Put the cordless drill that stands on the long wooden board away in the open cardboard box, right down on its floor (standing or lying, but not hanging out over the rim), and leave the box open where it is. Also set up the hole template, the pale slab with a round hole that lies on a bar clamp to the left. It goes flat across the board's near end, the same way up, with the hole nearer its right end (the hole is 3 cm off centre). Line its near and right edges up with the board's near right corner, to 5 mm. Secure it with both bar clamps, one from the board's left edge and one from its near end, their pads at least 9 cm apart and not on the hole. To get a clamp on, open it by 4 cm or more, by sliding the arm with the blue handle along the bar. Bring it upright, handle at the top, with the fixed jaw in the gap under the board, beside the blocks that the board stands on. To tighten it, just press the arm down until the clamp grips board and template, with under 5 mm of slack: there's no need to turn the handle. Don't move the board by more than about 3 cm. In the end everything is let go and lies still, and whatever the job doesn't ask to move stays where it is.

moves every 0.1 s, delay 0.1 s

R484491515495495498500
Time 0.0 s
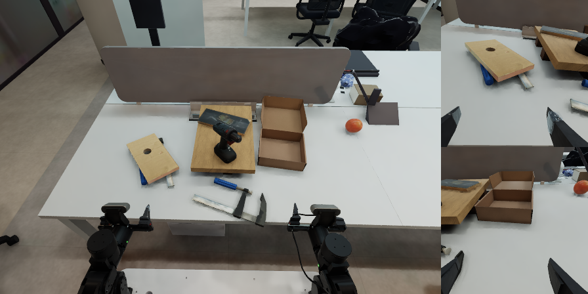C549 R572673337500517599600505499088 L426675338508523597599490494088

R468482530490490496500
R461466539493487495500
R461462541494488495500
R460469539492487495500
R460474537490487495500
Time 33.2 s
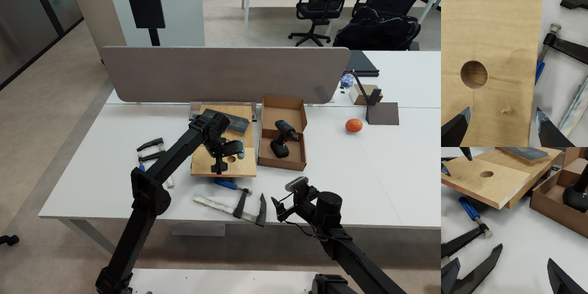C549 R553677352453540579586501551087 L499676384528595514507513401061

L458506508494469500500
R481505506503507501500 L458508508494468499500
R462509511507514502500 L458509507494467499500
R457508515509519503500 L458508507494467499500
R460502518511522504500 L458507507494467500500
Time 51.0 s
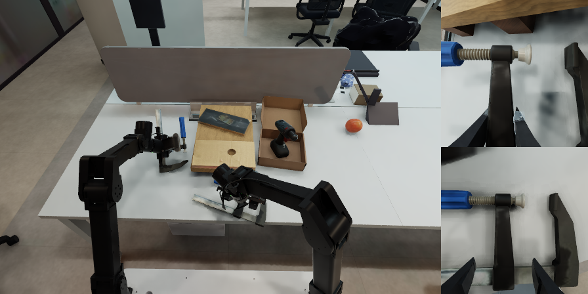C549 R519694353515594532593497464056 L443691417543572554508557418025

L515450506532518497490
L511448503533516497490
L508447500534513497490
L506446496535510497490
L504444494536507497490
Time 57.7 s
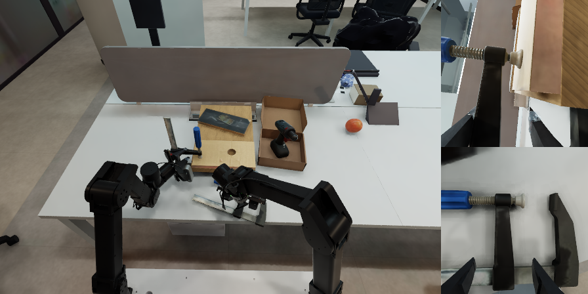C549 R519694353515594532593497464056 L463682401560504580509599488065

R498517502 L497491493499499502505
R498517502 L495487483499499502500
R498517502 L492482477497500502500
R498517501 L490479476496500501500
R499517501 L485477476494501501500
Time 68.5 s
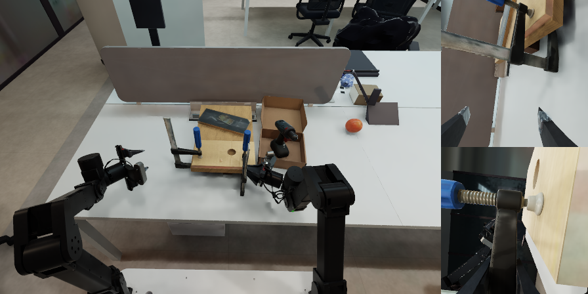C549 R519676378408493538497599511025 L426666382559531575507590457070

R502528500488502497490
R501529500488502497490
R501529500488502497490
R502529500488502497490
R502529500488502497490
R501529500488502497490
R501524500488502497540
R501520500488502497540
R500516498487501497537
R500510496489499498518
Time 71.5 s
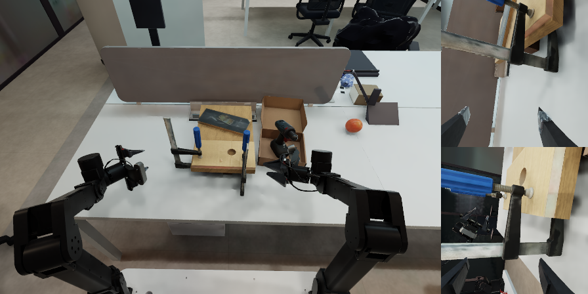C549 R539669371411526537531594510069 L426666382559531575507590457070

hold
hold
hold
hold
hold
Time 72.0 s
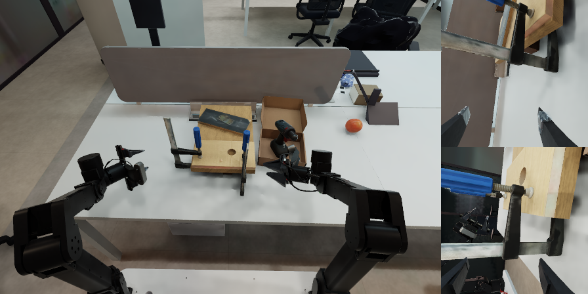C549 R539669371411526537531595509069 L426666382559531575507590457070

hold
hold
hold
hold
hold
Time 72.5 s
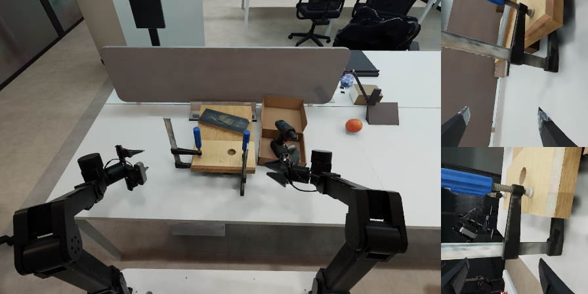C549 R539669371411526537531595509069 L426666382559531575507590457070

done
